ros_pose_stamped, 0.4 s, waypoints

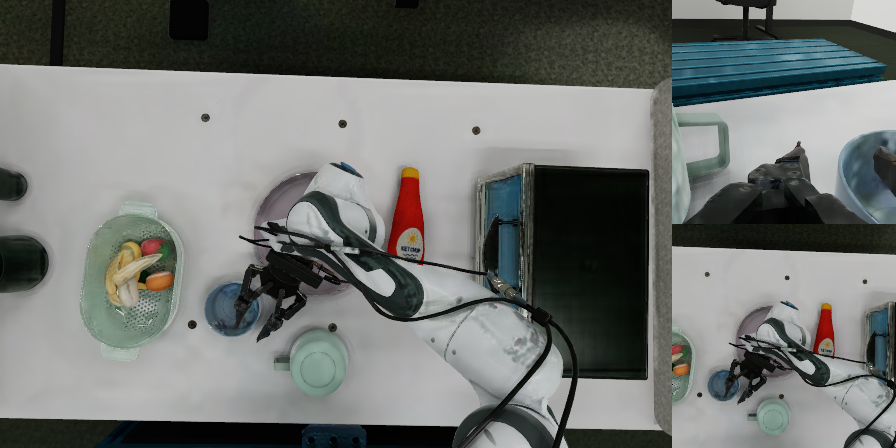R 317 182 49, -80 50 -32, 50 86 11, 43. Camera 504 28 935, 4 -2 -100, 2 -100 3
pose: {position: {x: 0.3174, y: 0.1819, z: 0.0488}, orientation: {x: -0.180, y: -0.793, z: -0.193, w: 0.550}}
gripper: {position: 0.0433}

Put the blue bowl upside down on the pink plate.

pose: {position: {x: 0.3176, y: 0.1822, z: 0.0486}, orientation: {x: -0.180, y: -0.793, z: -0.193, w: 0.550}}
gripper: {position: 0.0036}
